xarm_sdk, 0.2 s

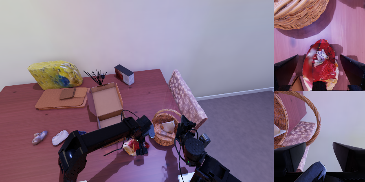R 243 -252 248, 99 -10 -11, 11 -7 99, 60. L 230 -64 50, 4 -25 -97, -100 -2 -4, 87. Camera -68 -28 801, 69 -3 -72, -7 -100 -3
right.set_servo_cartesian([243.0, -252.4, 248.0, 96.6, -3.5, 83.7])
right.set_gripper_position(582)
left.set_servo_cartesian([230.5, -63.9, 50.4, -177.8, -14.4, -89.3])
left.set_gripper_position(843)

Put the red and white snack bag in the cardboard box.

right.set_servo_cartesian([242.9, -252.4, 248.1, 96.6, -3.5, 83.7])
left.set_servo_cartesian([230.5, -63.8, 45.3, -177.8, -14.4, -89.1])
left.set_gripper_position(849)
